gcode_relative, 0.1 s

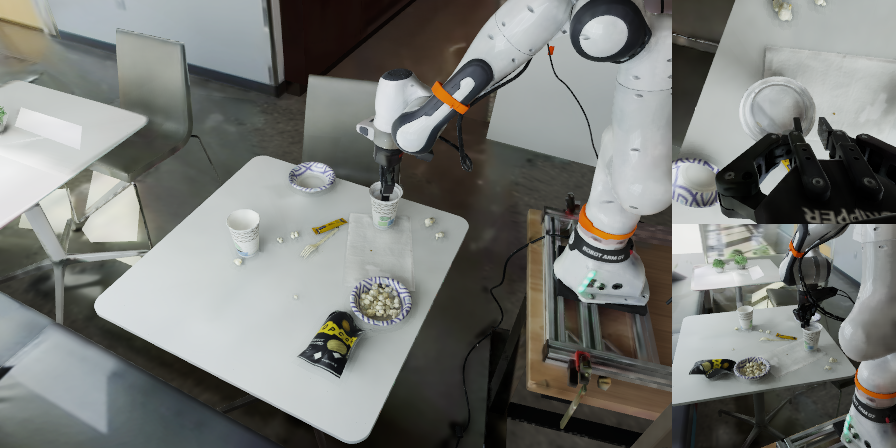R 525 -51 143, 0 0 -100, -33 94 0, 25. Camera 315 995 997, 24 -70 -67, -95 -31 0

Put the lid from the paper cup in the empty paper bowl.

G91 G1 X-2.3 Y0.3 Z-1.4 A0.0 B0.0 C0.0 S25.6
